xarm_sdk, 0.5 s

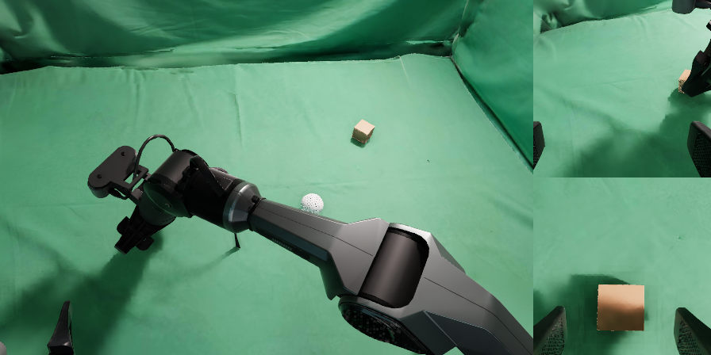R 348 208 39, 28 40 -87, 82 -57 0, 70. L 170 321 131, 96 8 -28, 2 -98 -20, 100. Camera 25 33 594, 58 -4 -82, -7 -100 0
right.set_servo_cartesian([347.7, 208.4, 38.5, 179.9, -29.6, 55.3])
right.set_gripper_position(597)
left.set_servo_cartesian([170.3, 321.3, 131.4, -145.3, -69.8, -31.8])
left.set_gripper_position(850)

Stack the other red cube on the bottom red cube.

right.set_servo_cartesian([338.5, 193.9, 73.1, 180.3, -30.2, 55.1])
right.set_gripper_position(643)
left.set_servo_cartesian([170.4, 321.2, 131.4, -145.4, -69.8, -31.8])
